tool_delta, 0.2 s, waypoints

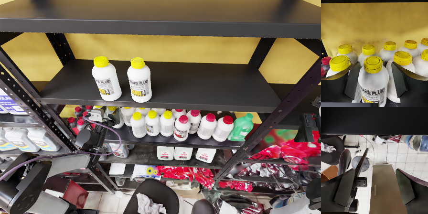R 587 508 295, 1 89 46, 100 1 -4, 87. L -251 546 493, 15 -35 93, 99 1 -16, 67. Camera 703, 0 74 68, 100 0 0

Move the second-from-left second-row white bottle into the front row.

R500500500 L496495510504500502499
